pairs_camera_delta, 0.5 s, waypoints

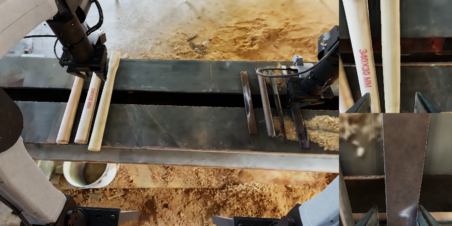R 396 -32 610, 4 46 89, 100 2 -5, 39. L -209 -104 547, 3 45 89, 100 3 -4, 44. Camera 554, -3 -44 -90

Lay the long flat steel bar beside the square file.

R: position x=-3 y=-32 z=-65 rotation rx=+0.1 ry=-0.5 rz=+0.5 grip=+1 | L: position x=+0 y=+0 z=+0 grip=+1
